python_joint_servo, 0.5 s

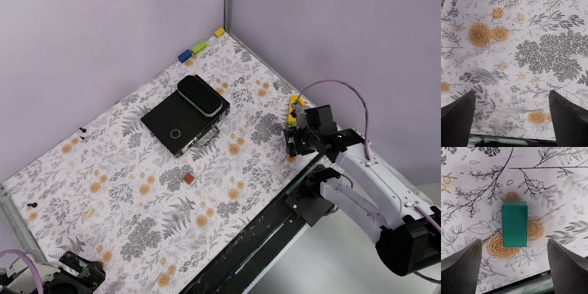R joints -25 49 24 -42 0 0, 144 -373 42, 37 -17 -91, -43 -90 -1, 61. L joints 5 67 65 -56 -1 0, 264 333 198, 54 6 -84, 10 -99 -1, 70. Camera 152 -10 765, 24 -20 -95, -66 -75 0
right.servo_j([-0.436, 0.849, 0.416, -0.726, 0.005, 0.005])
right.gripper.move(0.061)
left.servo_j([0.090, 1.161, 1.142, -0.970, -0.013, 0.003])
left.gripper.move(0.070)

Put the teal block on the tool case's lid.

right.servo_j([-0.430, 0.888, 0.353, -0.612, 0.008, 0.011])
right.gripper.move(0.060)
